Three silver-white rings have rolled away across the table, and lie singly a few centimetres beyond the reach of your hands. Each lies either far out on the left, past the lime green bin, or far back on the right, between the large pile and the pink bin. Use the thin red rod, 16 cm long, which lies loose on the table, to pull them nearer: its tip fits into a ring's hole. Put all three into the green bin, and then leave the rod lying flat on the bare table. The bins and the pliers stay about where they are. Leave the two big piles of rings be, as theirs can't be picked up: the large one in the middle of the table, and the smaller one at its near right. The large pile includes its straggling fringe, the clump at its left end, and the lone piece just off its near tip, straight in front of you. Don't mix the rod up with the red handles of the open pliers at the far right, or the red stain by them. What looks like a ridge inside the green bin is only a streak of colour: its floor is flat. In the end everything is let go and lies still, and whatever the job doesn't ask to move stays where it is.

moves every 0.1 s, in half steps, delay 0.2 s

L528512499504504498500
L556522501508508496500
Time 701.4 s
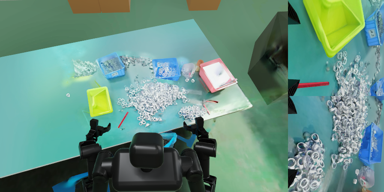C560 R580799370479559578596499527094e579786249 L412802369521558579597499475095e418789246

L552528497506508496500
L550526495510512497500e502478454
L560530495514516495500e493468448
L561538491512516495500
L552534493510514495500
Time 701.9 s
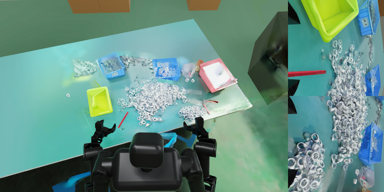C560 R580799370479559578596499527094e579786249 L425805370529549582594499467095e422786239

L540528496508510496500e475480481
L532524496506508496500e461478486
L526522493506508498500
L522518495504506498500
L514512499e474490501
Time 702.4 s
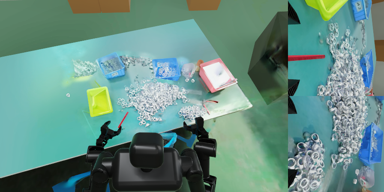C560 R580799370479559578596499527094e579786249 L436810369539539583591500458095e418781233

L508510498e468488500
L506514496500504500500
L506516496
L506516498
L506514500
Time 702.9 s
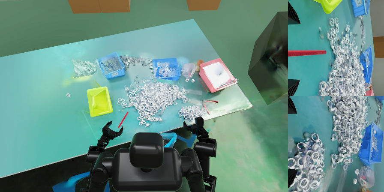C560 R580799370479559578596499527094e579786249 L438813369541538583589500455095e414779232

L506512502e480492503
L502506502e480492503
L502504498
hold
hold
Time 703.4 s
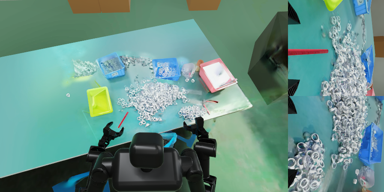C560 R580799370479559578596499527094e579786249 L439816369542538583589500455095e412779233

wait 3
L500514494502500500460
L499528490502500500460
L497532490498500500460
L498522496498500500460
L500510500500500500460
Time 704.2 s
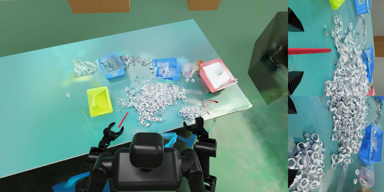C560 R580799370479559578596499527094e579786249 L439819368542537583589500455066e412778232

L500502502500500500460e490498503
L490462507498496500466e484492499
L479428511496490500480
L465398518494482502487
L457392522490478499487
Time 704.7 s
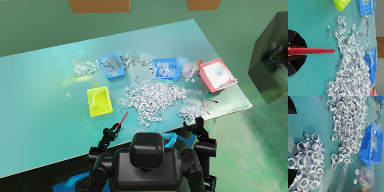C560 R580799370479559578596499527094e579786249 L438818368540539583590498457014e411779233

L452382528494476500487
L448380529494474502490
L434394535492474502490e501562630
L417402546494472502490e503560678
L413436545496474504490
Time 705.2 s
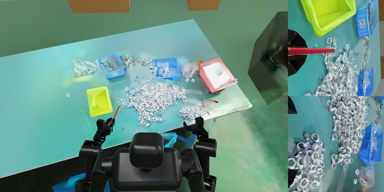C560 R580799370479559578596499527094e579786249 L427795372524550583597492477014e411785244

L424456544498480500490
L420484534492482500490e430470544
L445492521496488500490
L453496522496488500490
L441498525494486500490
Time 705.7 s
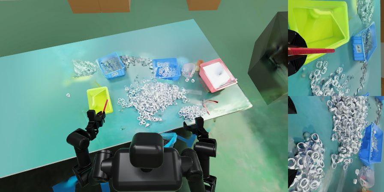C560 R580799370479559578596499527094e579786249 L409785380508556582600492495014e402788270

L430494532494484500490e458474534
L457496520496490500490e460474508
L459500520494490500490
L445502525492486500490
L432498532492484500490e449456515
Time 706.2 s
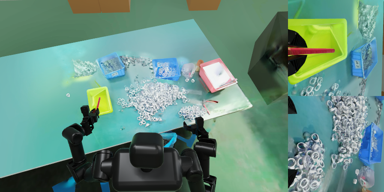C560 R580799370479559578596499527094e579786249 L397784386500559580599492506014e395783275

L459496520496490500490e448456493
L455504516494490500490
L445506523490488497490
L430496530492484500490e453446518
L459494522496490500490e460452498
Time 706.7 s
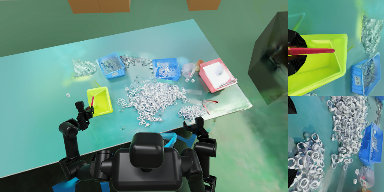C560 R580799370479559578596499527094e579786249 L383785392491566575598492518014e385774279

L457502516494490502490
L445506523492486500490
L430496530492482500490
L459494520496490500490e479464517
L459494522496490500490e479462517
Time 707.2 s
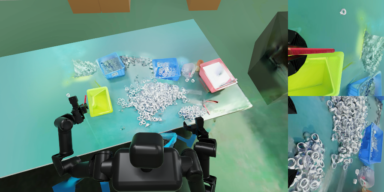C560 R580799370479559578596499527094e579786249 L368785398483570569595493531014e377764283

L445500525492486500490
L430498530492484500490
L457494520496490500490
L457500520496488500490
L445508525494486500490
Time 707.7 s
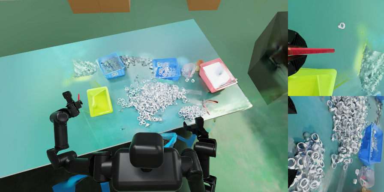C560 R580799370479559578596499527094e579786249 L355785403476574562591495541014e373755291

L432508530492482500490
L459500522496490500490
L469510518496492498490
L463522518494490500490
L465522518494488500490
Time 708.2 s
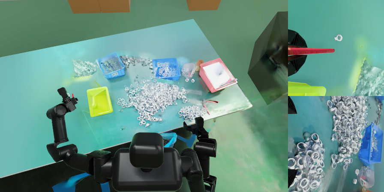C560 R580799370479559578596499527094e579786249 L344787408470577556586497551014e374750300

L473514517496492500490
L479508513498494498490
L485508509498494500490
L492512508
L494512508
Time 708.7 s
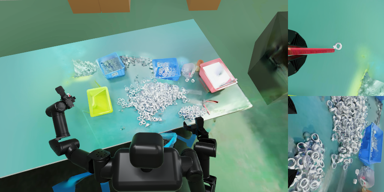C560 R580799370479559578596499527094e579786249 L335793412466580549581499558014e376748308

L492508506500498500490
L494506506
L496506508500498500490
L494506506
L498504506
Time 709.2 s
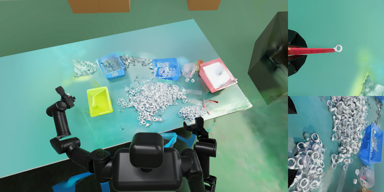C560 R580799370479559578596499527094e579786249 L333796413465581548580500560014e377748310

L498500504
L500498504
L500496502
L500496502
L500496502
